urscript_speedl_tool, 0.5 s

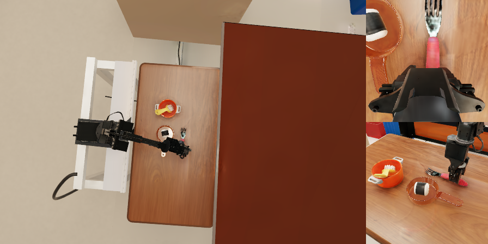R -11 1263 -18, -3 100 1, 99 3 -10, 34. Camera 1300, 0 100 8, 100 0 0

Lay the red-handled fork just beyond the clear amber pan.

speedl(in_tool([-0.043, -0.024, -0.062, 0.01, 0.00, -0.01]), a=5)
rq_move(0)
